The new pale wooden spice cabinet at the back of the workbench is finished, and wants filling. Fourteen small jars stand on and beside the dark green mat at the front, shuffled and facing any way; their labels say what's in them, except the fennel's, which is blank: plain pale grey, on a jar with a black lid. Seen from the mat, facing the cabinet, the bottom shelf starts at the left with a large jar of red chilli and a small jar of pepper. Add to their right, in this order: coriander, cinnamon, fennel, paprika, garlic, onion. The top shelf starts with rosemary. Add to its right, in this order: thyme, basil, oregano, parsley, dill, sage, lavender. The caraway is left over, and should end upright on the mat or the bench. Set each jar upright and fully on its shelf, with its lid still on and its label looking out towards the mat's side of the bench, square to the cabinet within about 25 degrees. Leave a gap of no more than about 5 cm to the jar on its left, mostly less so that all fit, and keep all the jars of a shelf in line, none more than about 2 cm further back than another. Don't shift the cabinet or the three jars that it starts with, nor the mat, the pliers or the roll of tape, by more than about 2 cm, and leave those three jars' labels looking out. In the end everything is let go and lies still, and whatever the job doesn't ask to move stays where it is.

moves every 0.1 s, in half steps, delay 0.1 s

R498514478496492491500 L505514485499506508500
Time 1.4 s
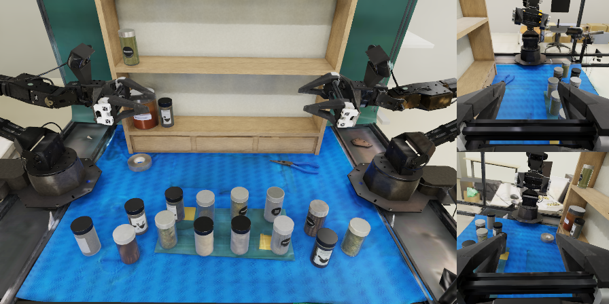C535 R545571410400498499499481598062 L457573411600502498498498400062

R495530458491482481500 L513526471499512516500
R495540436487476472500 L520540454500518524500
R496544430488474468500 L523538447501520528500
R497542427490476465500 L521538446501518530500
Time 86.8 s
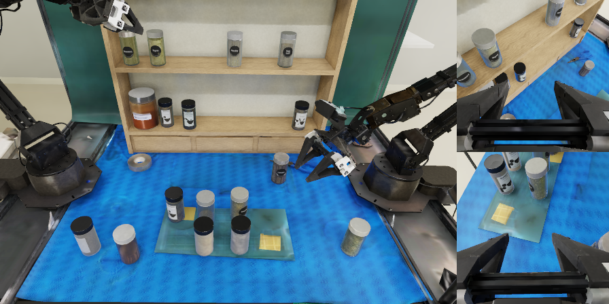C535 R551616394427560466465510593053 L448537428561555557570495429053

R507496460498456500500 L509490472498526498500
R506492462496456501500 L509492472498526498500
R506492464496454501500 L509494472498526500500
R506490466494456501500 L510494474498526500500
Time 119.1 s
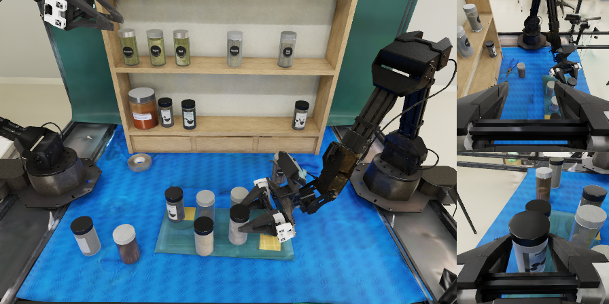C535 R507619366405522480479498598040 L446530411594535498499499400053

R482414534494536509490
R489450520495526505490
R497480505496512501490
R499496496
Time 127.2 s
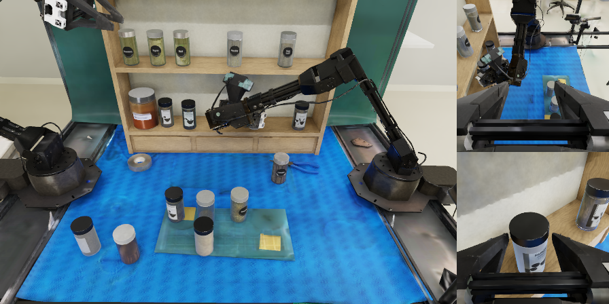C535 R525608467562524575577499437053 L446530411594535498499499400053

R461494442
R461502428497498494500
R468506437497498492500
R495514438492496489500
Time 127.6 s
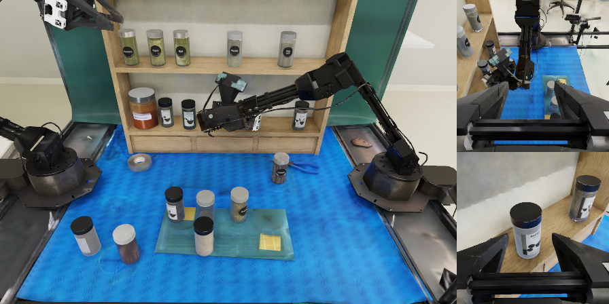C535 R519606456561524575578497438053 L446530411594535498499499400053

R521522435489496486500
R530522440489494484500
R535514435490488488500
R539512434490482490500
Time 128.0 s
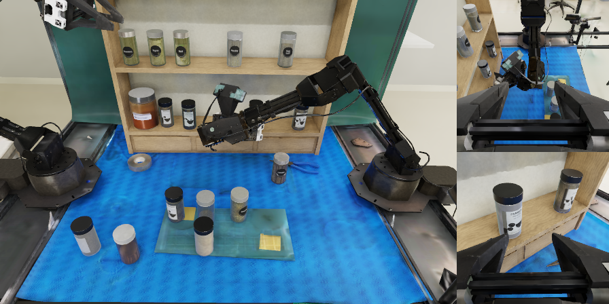C535 R523609445560523576580486441053 L446530411594535498499499400053

R536512437490482492500
R533512435491476495500
R535512433493472495500
R527512444493474497500
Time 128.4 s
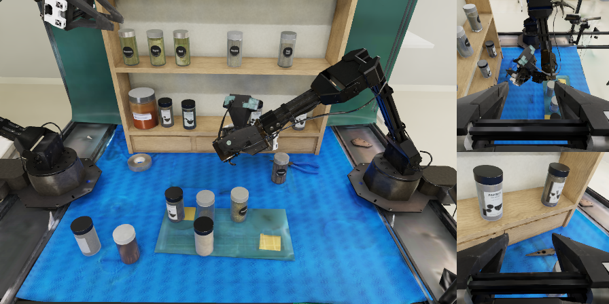C535 R529610433549526583587480455053 L446530411594535498499499400053

R527512444496470499500
R531514444498466500500
R532514440503462504500
R531516444507462505500
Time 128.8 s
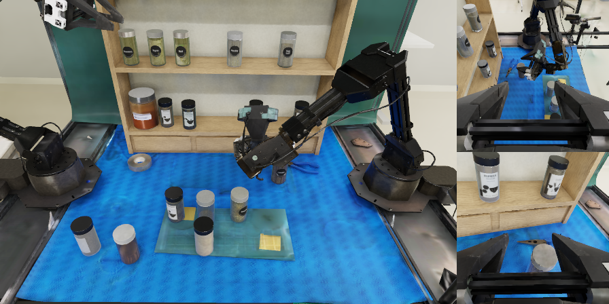C535 R534612423531527591594480474053 L446530411594535498499499400053

R522512464507474505500
R518512475509480506500
R517512479512484510500
R516512477514486510500
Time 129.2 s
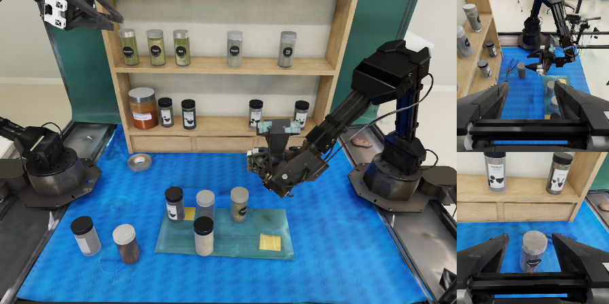C535 R538613416516524596598486487053 L446530411594535498499499400053

R515512479511488506500
R512512486511490506500
R510510490511492506500
R510510490511492506500
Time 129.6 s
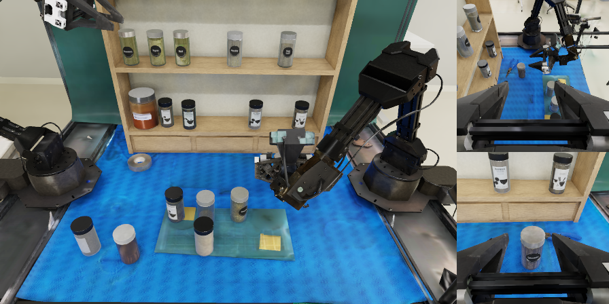C535 R539613413508520598600493493053 L446530411594535498499499400053

R512512490511492506500
R512512490513494506500
R509512492511496504500
R508512499508498499500
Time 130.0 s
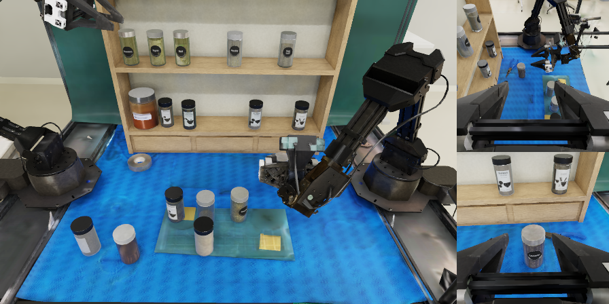C535 R540613410503516599600500497053 L446530411594535498499499400053

R506512501506498497500
R505514503505500495500
R505512503505500495500
R505512503505500495500
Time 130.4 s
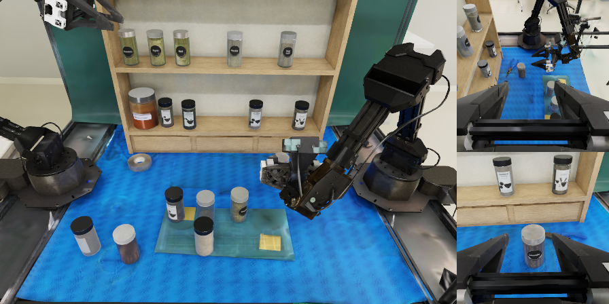C535 R541614410502515599600500498053 L446530411594535498499499400053

R505510503
R502506502
hold
hold
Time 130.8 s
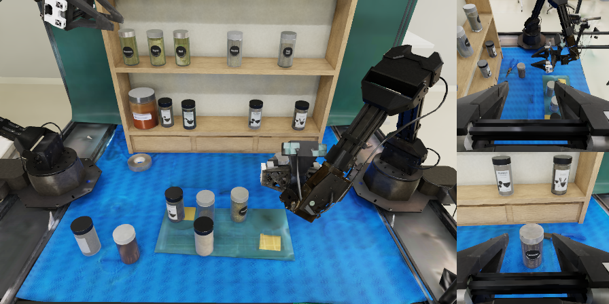C535 R541615411502513599600498498053 L446530411594535498499499400053

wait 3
R499510518500500502509
R498520537500500502509
R498536557500500500505
R499542565
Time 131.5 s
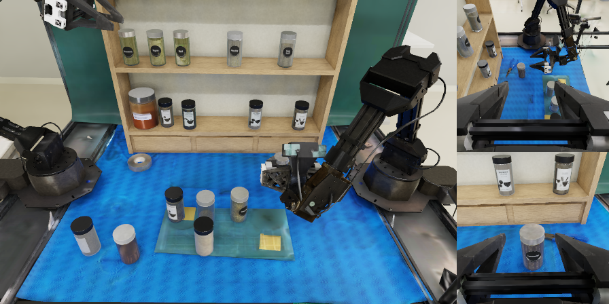C535 R541618415501513599600499499061 L446530411594535498499499400053

R502540557
R501536542
R502534532
R502532524
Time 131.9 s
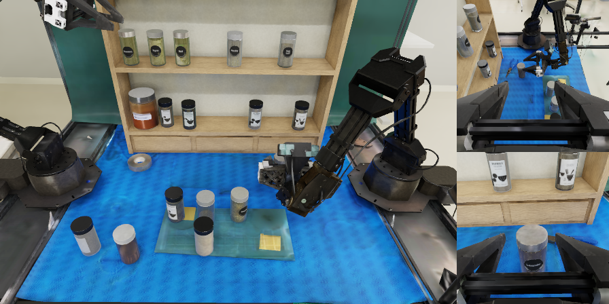C535 R541624423501513599600499499061 L446530411594535498499499400053

R502526522
R503518516
R502514512
R502516512
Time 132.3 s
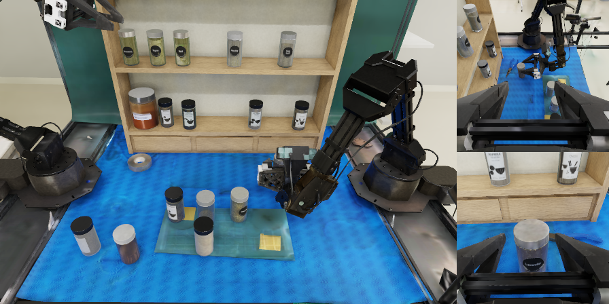C535 R541628425501513599600499499061 L446530411594535498499499400053

R502518512
R502518512
R504518511
R504512509
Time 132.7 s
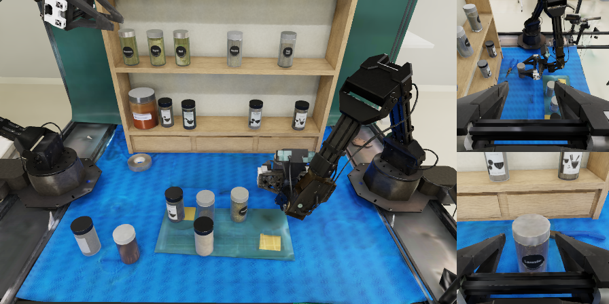C535 R541630426501513599600499499061 L446530411594535498499499400053

R504506509
R501504508
R501502508
R503502506
R503502506
R501502504
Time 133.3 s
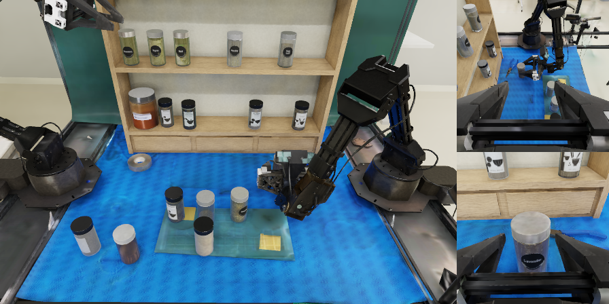C535 R542631426501513599600499499061 L446530411594535498499499400053

R501502504
R502500502
hold
hold
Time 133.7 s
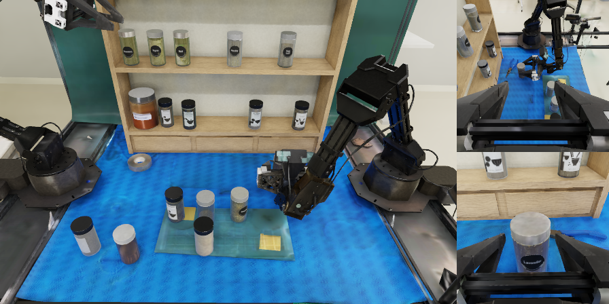C535 R542631427502513599600499499061 L446530411594535498499499400053

hold
R500500500500500500470
R500500500500500500470
R500500500500500500483
R500500500500500500490
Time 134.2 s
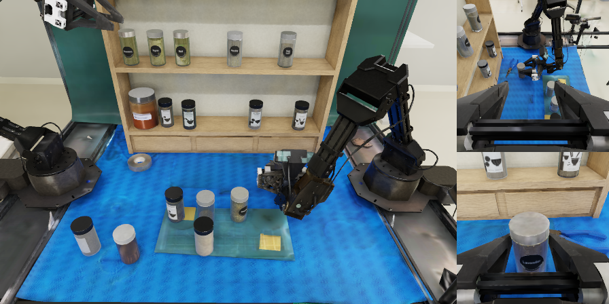C535 R542631427502513599600499498042 L446530411594535498499499400053

R500500500500500500490
R500500500500500500490
R500476500
R500452498
R503416504498502500490
R504394511496502499490
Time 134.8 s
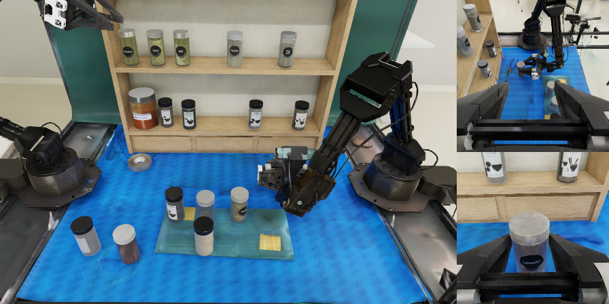C535 R542625427502513599600497498042 L446530411594535498499499400053

R514384524496506499490
R523384537495508497490
R525386540496510499490
R525386540498510500490
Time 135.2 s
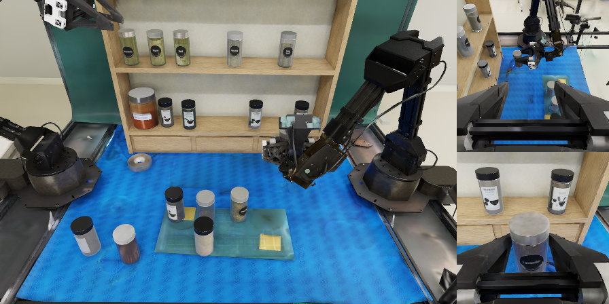C535 R546606432507517598600493494042 L446530411594535498499499400053

R525386538500508502490
R525386538502508502490
R527386538502506502490
R527384538502506502490
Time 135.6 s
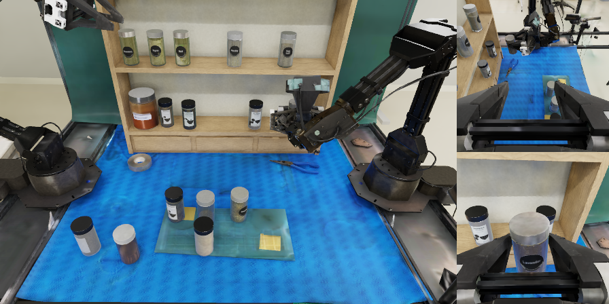C535 R551588439513517598599490489042 L446530411594535498499499400053

R512420524503504506490
R500458512503502506490
R492482501
R490486500
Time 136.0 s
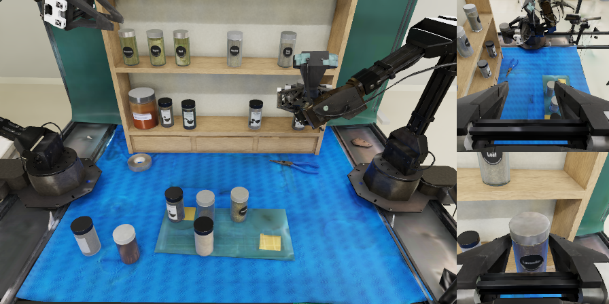C535 R554580442516516597599490486042 L446530411594535498499499400053

R490486500
R490486500501498506490
R494490499
R496494499
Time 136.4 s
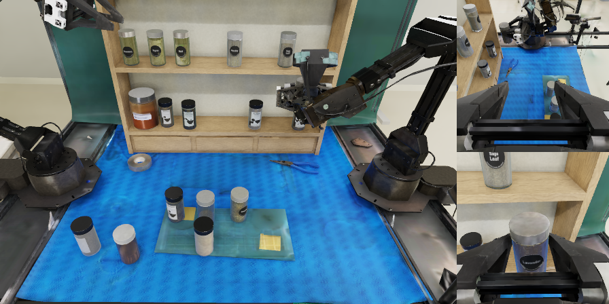C535 R553579442515516598599492486042 L446530411594535498499499400053

R496496499
R498498500
hold
hold
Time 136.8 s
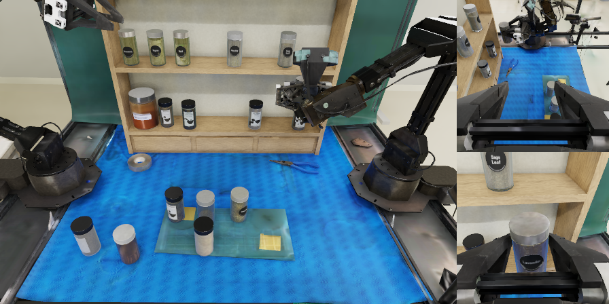C535 R553578442514516598599493487042 L446530411594535498499499400053

hold
R508478509500498500490
R513454516500496500490
R520420523502494502490
R523398526503496504490
R527392536506496509490
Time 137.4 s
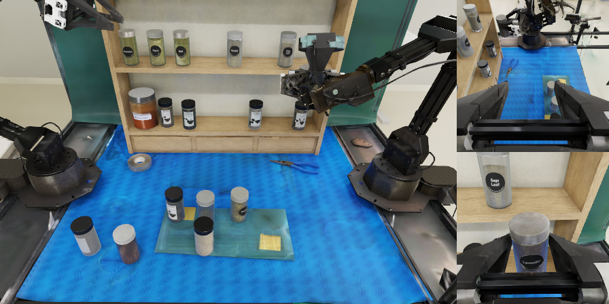C535 R556566445511515598599492490042 L446530411594535498499499400053

R528394546506494513490
R521432563504494509490
R513466571503498506490
R504490568
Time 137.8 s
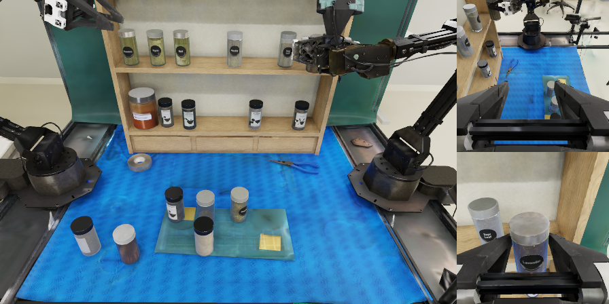C535 R560552455508514599600498492042 L446530411594535498499499400053

R500502557
R500506545
R498510537
R499512527
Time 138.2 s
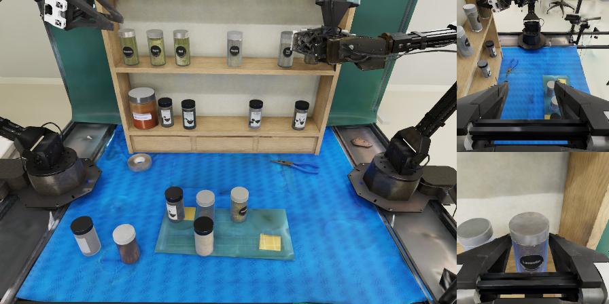C535 R561552463508514599600500492042 L446530411594535498499499400053

R498514521
R497516517
R497518515
R498518514
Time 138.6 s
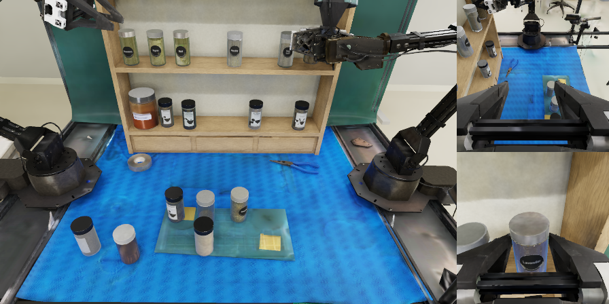C535 R561553467508514599600499492042 L446530411594535498499499400053

R497518509
R497522505
R496522503
R496518503
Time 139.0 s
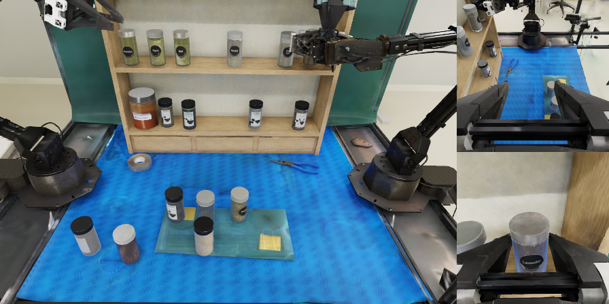C535 R562555468508514599600499492042 L446530411594535498499499400053

R496514503
R494512501
R494510501
R494512501
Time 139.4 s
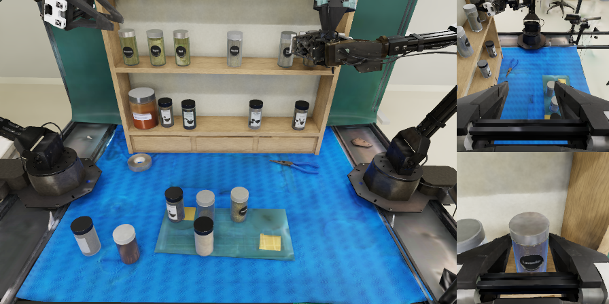C535 R562555468508514599600499492042 L446530411594535498499499400053

R496508501
R498506500
hold
hold
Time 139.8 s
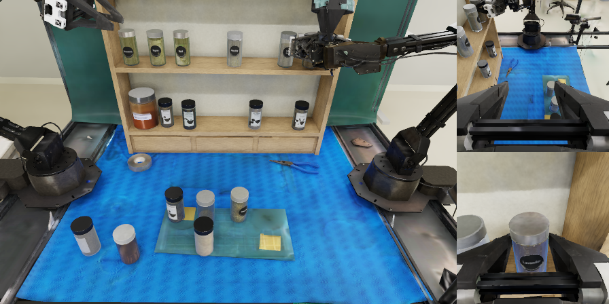C535 R561556468507513599600498493042 L446530411594535498499499400053

hold
R500502500500500500514
R500502500500500500512
R500502500500500500508
hold
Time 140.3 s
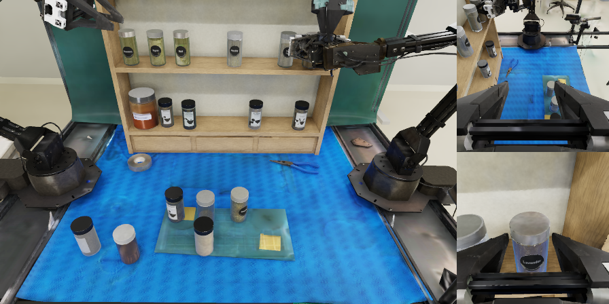C535 R561556468508513599600498493053 L446530411594535498499499400053

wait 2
R497496474 L495520485497504507500
R493492448 L491542471494506513500
R483498426498496500500 L488562453493512519500
R475504417498492500500 L485572450494514523500
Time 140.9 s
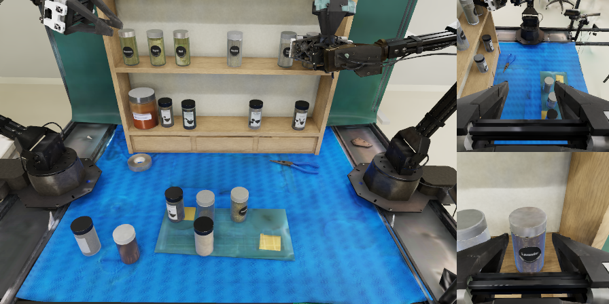C535 R561556461508513599600497492053 L445535408591540495497495400053

R476504421496492499500 L484568456496512523500
R471518428495490497500 L484570458496508525500
R468530433495488497500 L482572458498508525500
R464538435495486495500 L482572456498510525500
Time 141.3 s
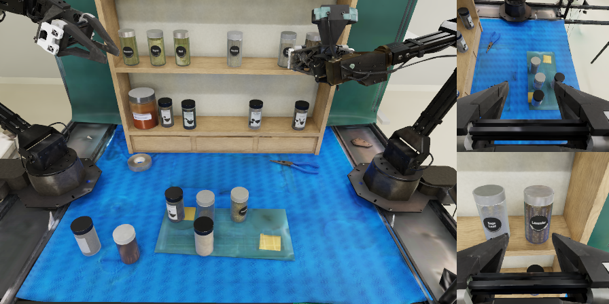C535 R556560449503514599600495498053 L443546400584552488492489401053

R466544435497486494500 L482572456500506524500
R467550437497484494500 L482574456502504524500
R469552438497484492500 L481572453506506523500
R471552438499482492500 L482572456508502521500
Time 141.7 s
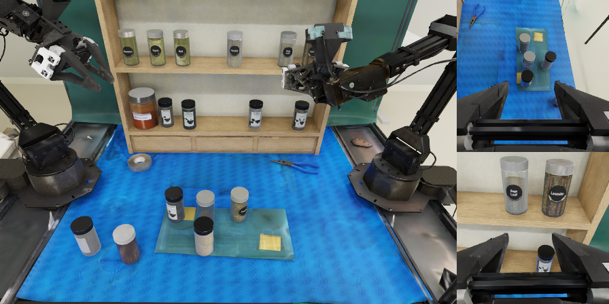C535 R550568438494516599599492507053 L440558392576563484491486401053

R470552436499482494500 L482570458508498521500
R470550436499482494500 L480568457510500521500
R470550436499482496500 L481564459511498518500
R472550434500480498500 L477562459513496516500
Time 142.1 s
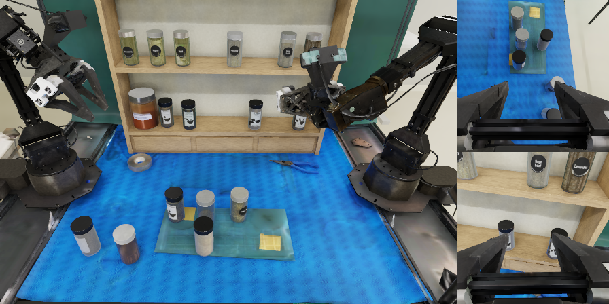C535 R544577428484516597598489517053 L437569384567573487495487401053

R472548436500480498500 L477560461513496514500
R472546434500480500500 L475558462514492512500
R472546434500478500500 L475558464516490511500
R474544434500478500500 L471556464518492509500
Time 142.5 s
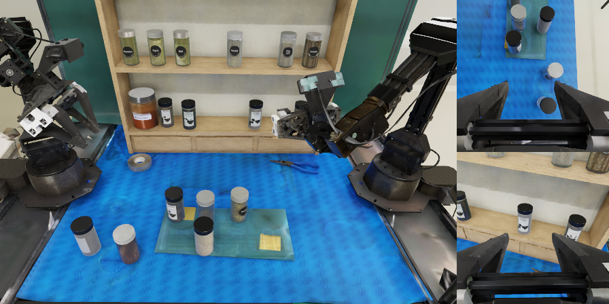C535 R539585417473516595595489529053 L433579376560580494501492400053

R474544432498478500500 L472554466519488505500
R472544432498478502500 L470554467520484500500
R472542432499478504500 L468552469520484498500
R469540430499476504500 L467550471521480494500
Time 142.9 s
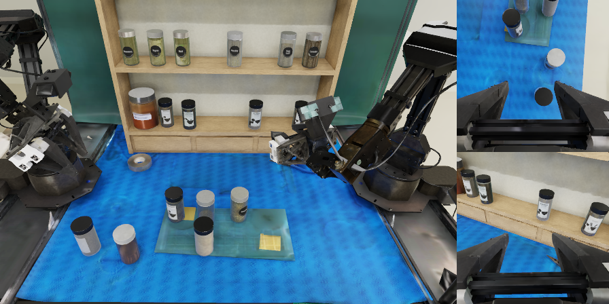C535 R534594406461515591590488541053 L427589369557582508511502401053

R469540428497474507500 L467548471523476490500
R475532439497478507500 L471536477520480488500
R476528443497478507500 L473530474517478483500
R476528443497478507500 L475528474516472477500
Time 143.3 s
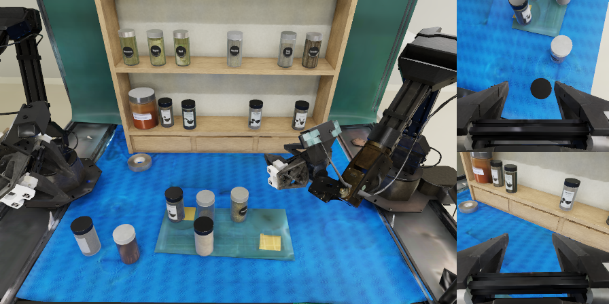C535 R530602397448515584584490553053 L422599364558577526527512405053

R475528441497476507500 L473530472517470471500
R475528441497478507500 L473526472516472467500
R478524445495478507500 L475524476514474463500
R481520451495480507500 L476520478511476461500
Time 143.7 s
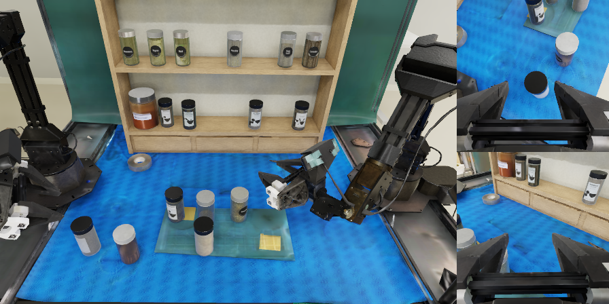C535 R526608388437514577577493564053 L417606358563563545548515413053

R487508464495486505500 L485508486508486474500
R488506468497488505500 L486504488506488477500
R490506467497488505500 L488502490503488473500
R490506469497490505500 L486504490505488473500
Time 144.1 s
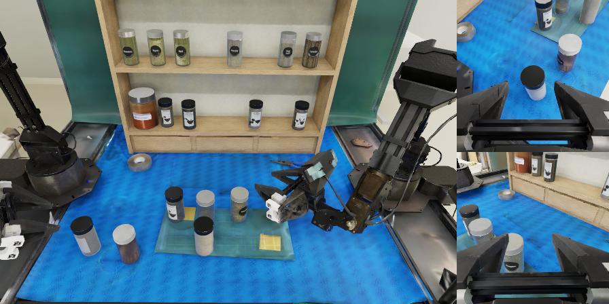C535 R523612384431513571571495570053 L414610356566551555559510420053

R494500475496492503500 L488498492503494481500
R496498478496494503500 L491496494501496484500
R496500478495494505500 L491496495501496482500
R496500476495492505500 L491496495501494482500
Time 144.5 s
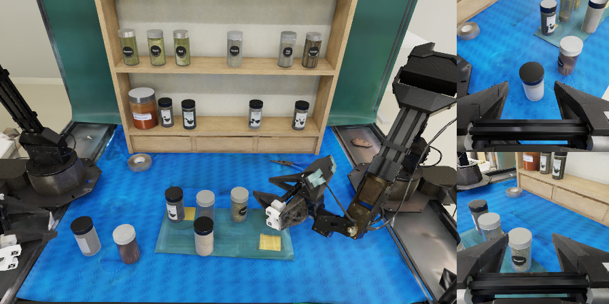C535 R522614381428514568569496573053 L413613354568543559563506423053

R494498477497492505500 L489496494501494482500
R494498479496492503500 L491496494501496482500
R497496480496494503500 L491492495502498486500
R499494484 L493488497500500490500
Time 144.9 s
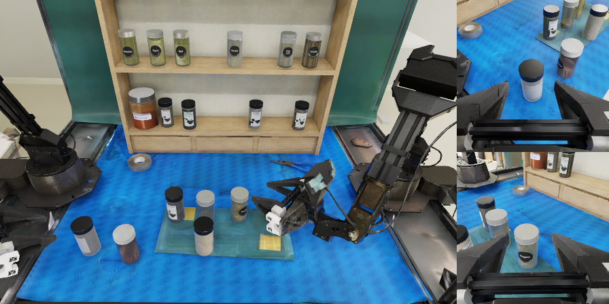C535 R521615379426514565566496575053 L412615353569536562566501425053

R500492488 L494486501
R500490490 L496484501
R500488490 L496484501
R501490492 L496484501
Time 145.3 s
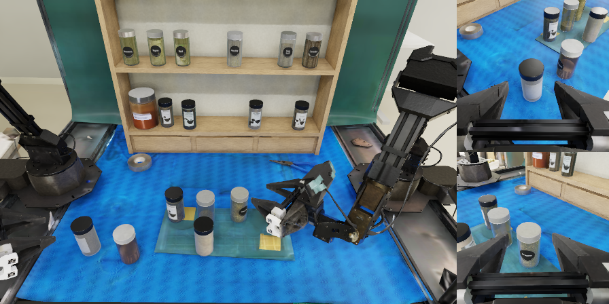C535 R521616378425514565565496576053 L411615353570535563567501425053

R501488492 L498486500
R501490494 L498488500
R501490496 L500492500
R502492498 L500496500
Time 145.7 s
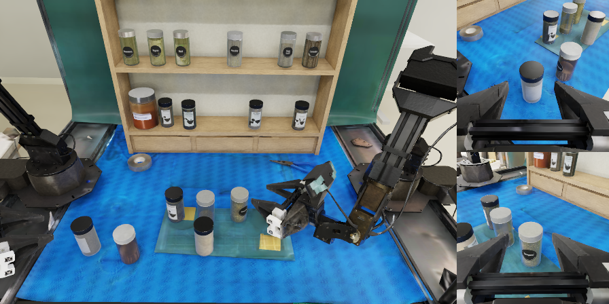C535 R521615377425514564565497576053 L411614353571534562566499425053

R502492500
R500496500
hold
hold
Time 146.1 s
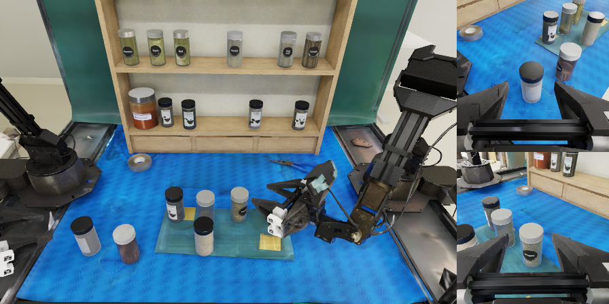C535 R521614377425514564565498576053 L411613353571534562566499425053

hold
R484508513500500502509
R470518524500500502509
R454536537502500500505
R451550545
R460548540
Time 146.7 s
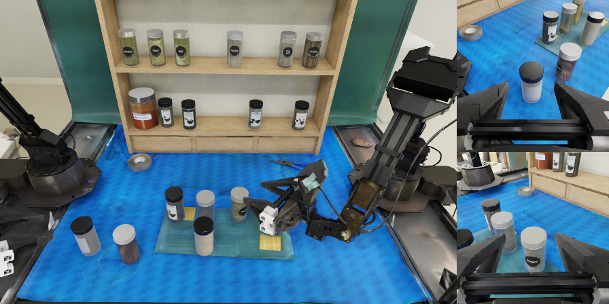C535 R515618381424513564565500576061 L411613353571534562566499425053

R471546530
R478544522
R483542517
R487536517
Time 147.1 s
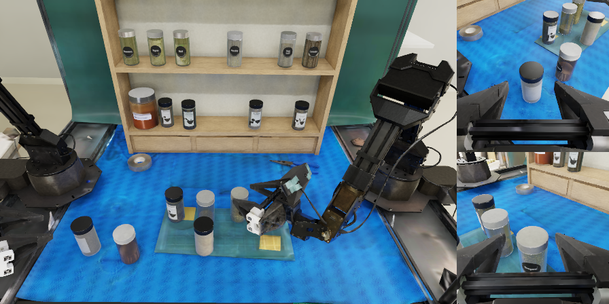C535 R511623385424513564565500576061 L411613353571534562566499425053

R490528514
R492526512
R494526511
R496528511
